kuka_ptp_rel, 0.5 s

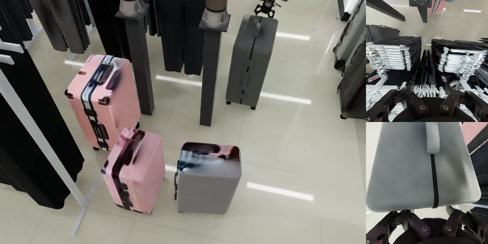R joints 53 -11 66 -128 -89 -30, 612 -532 596, -22 19 -96, 14 98 17, 88. L joints 73 -126 111 -102 -81 -16, 376 319 1382, 48 2 -87, -3 100 1, 88. Camera -1523 -431 1997, 59 15 -80, 23 -97 -1

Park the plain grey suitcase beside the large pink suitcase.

R: PTP_REL {A1 -6.32, A2 -5.64, A3 23.12, A4 -17.50, A5 -2.02, A6 -8.41}
